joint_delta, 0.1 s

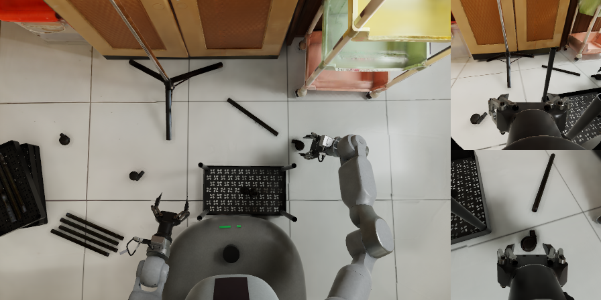R joints -22 59 -16 33 -7 4 -57, 520 -306 37, 13 42 -90, 96 -29 1, 71. L joints 111 -74 -31 -122 -10 15 0, 308 221 235, 81 -12 -57, -16 -99 -2, 97. Camera 350 -3 1492, 10 2 -99, 0 -100 -2

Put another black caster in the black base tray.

R513531494443493521514501
